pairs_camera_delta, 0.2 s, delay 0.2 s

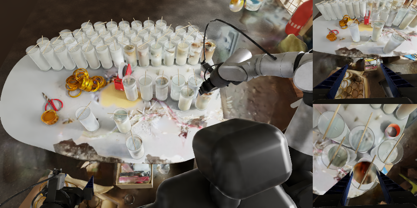R 258 -63 928, -14 23 96, 90 -38 23, 70. L -298 278 684, 6 -37 93, 100 6 -4, 103. Camera 921, -1 -52 -85

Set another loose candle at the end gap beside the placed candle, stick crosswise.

R: position x=-1 y=+0 z=+3 rotation rx=+0.2 ry=+0.0 rz=-0.1 grip=-15
